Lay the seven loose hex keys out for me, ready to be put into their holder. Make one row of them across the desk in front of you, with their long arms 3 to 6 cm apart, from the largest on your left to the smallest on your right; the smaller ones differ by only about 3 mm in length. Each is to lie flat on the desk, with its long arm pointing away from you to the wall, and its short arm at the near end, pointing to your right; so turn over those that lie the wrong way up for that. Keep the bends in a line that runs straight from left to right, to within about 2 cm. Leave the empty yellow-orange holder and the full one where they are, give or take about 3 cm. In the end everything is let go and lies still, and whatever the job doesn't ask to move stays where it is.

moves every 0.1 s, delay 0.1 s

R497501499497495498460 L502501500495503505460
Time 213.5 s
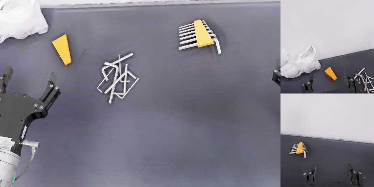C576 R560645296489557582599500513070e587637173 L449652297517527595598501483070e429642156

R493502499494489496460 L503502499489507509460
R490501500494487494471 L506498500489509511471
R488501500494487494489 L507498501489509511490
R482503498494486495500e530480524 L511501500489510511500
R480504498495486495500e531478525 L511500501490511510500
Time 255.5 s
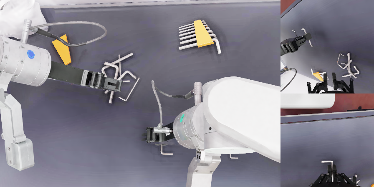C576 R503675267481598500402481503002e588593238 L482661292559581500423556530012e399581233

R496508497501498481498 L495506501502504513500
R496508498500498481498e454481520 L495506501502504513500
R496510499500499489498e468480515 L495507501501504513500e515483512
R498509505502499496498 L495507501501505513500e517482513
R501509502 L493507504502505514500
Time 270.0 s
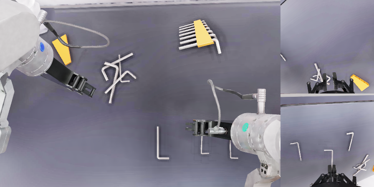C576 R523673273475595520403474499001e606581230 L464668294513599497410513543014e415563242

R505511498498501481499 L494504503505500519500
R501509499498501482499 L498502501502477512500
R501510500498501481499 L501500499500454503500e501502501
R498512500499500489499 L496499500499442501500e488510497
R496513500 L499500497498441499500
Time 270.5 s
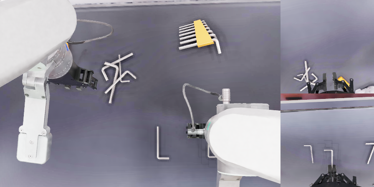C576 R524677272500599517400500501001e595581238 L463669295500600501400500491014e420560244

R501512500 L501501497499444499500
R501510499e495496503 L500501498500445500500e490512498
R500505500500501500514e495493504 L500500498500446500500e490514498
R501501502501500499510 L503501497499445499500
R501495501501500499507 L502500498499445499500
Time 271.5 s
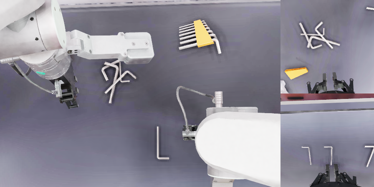C576 R524677271501599516400500502010e592578240 L462669294499600500522500402014e413571242

R501491503 L502500500500484499500
R500492502 L502500499500484499500
R501494500 L501501499500487499500
R501496501 L502501499500471499500
R501498501e497491502 L501500499500452499500e508482504
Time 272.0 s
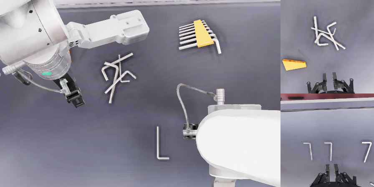C576 R524674272501598517400501502010e592574240 L464670293502600500548499412014e412575242

Re497492502 L495498502500460502500e508483504
R500499502 L491498500499469503500e506488503
L490498498498479504500e504491502
L492498499498489503500
L497499501500497501500
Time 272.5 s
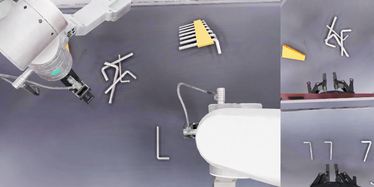C576 R524673272501598517400501502010e592572241 L463669293500600499576500434014e414572243

hold
hold
hold
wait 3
L509501500
L518502500
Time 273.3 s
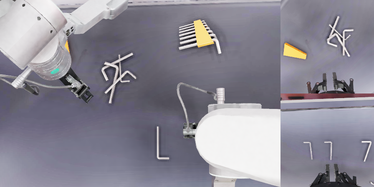C576 R524674272501598517400501502010e592572241 L465669294500600500576500435014e417570244

L522505500
L519507500500501501500e522490509
L516508500e523487508
L511505502
L506503501
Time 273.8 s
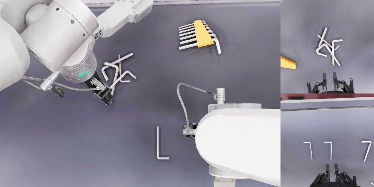C576 R524674272501598517400501502010e592572241 L473672293500600500576500435014e424568246

L506504501500501500500
L506505500e514491503
L507506500e516489504
L502502502
L503502501
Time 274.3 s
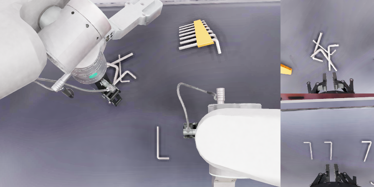C576 R524674272501598517400501502010e592572241 L476674293500600500575500434014e429566248

L505503500
L505504500
L503504500
L502502500e505497501
Le504497501
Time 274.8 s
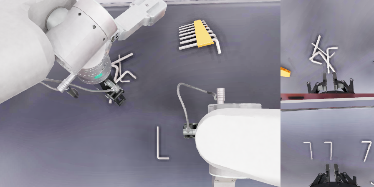C576 R524674272501598517400501502010e592572241 L477675293500600500575500434014e430567248

hold
hold
hold
L500505501
L499510502500501500500
L499512501
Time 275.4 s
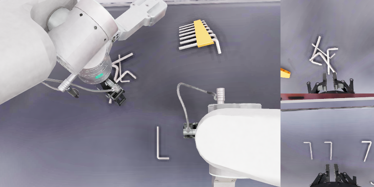C576 R524674272501598517400501502010e592572241 L477677294500600500575500433014e431567248

L500511500
L500509499
L500508499
L499506499500500500486
L500505500500500500486
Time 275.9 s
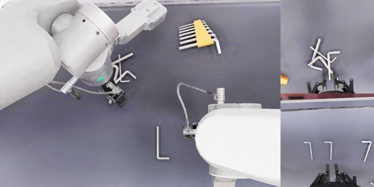C576 R524674272501598517400501502010e592572241 L477681294500600500575500433006e432570249

L500503500500500500493
L499502499
L499498499
L499495499
L499484499
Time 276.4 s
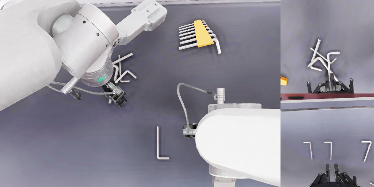C576 R524674272501598517400501502010e592572241 L477679294500600500575500433003e432568248

L500475500
L501481501
L501492501
hold
hold
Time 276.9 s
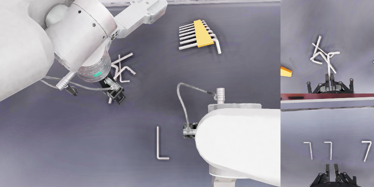C576 R524673272500599516400499502011e593572240 L478674294501600501574499432003e427565247

hold
R499498500497502505509 L501498499502504493498
R498495499495504510509 L503496498504508487498
R499490502494506512507 L504492496505509484498
R499488500493506512500 L507489495505509484498
R497485502493506512500 L508486494506509484498
R497483502493506511500 L508485493507509485498
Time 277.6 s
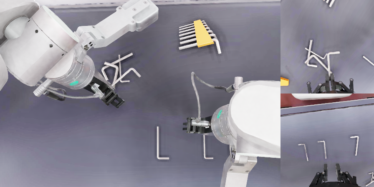C576 R522669271482598507402482511019e599572236 L480670292526596506561489422003e415565242

R496482502494506511500 L509484492508508485498
R495481502494506511500 L509484493508508485498e469508481
R495481502493506511500 L509485493508508485498e471511481
R496481503493505511500 L510486492508508485498
R496482503492505511500 L509486491509508485498
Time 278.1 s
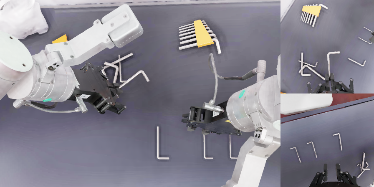C576 R519659271463593497409465523019e605572232 L486662289552584513544487411003e401566234

R496482502492506511500 L509486492509507485498
R496483502492505511500 L508488491509507486498
R496483501492505511500 L508488491510507486498
R496484502492505510500 L508488491511506486498
R496484501491505510500 L508489491511506486498
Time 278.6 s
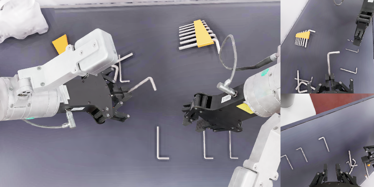C576 R515650271445583488420452536019e608572229 L491654286574564519529494405003e392570227

R496484501491505510500 L508489491511505486498
R496485502491504510500 L508489492511505487498
R496485501490504510500 L508488492511504487498
R496485501490504509500 L509488492512504487498e494519491
R496485501491503509500 L509489492512503487498e495520493
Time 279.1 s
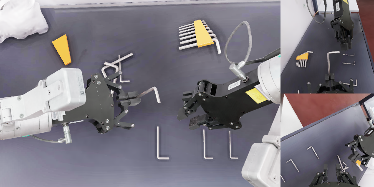C576 R512641271430568480433446551019e609574228 L495646282589539522520509403003e389577222

R495485501491503509500e500511499 L508489492512503486498
R495486500490503509500e499512499 L508490492512502486498
R494486499489503510500 L508491493512502487498
R495487500489503509500 L509491491513502487498
R495487501490502509500 L509490492513501487498
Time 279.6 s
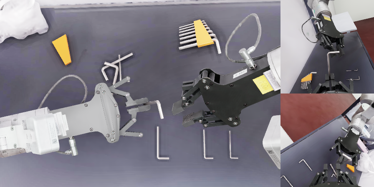C576 R509631272417549473447446565019e608578229 L500638278597506525522528407003e389586222

R495488500490502509500 L509492492512500487498
R495489500489502509500 L508492493513500487498
R496490499489501509500 L507494493513500487498
R496492500489501509500 L506495495512499486498e511534498
R497495500489501509500 L505497496512498486498e512539494
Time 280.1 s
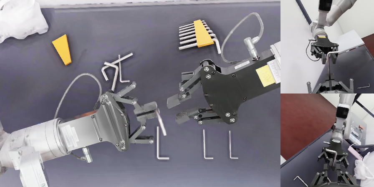C576 R507625272410530468456450575019e607582230 L503633276595480523530543415003e393596223

R498498499489501509500 L502499498512497486498
R499501499494501505500 L501501499506498492498
R499503499 L501503500
R500500500
hold
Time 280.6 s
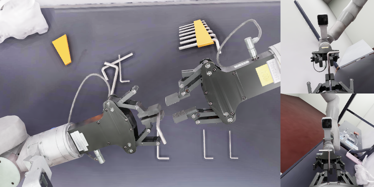C576 R507625272408520467461454580019e605585230 L504633275591466523538547420003e397606221

hold
R492501494
R484502488
R484502487
R487503491
R491503495
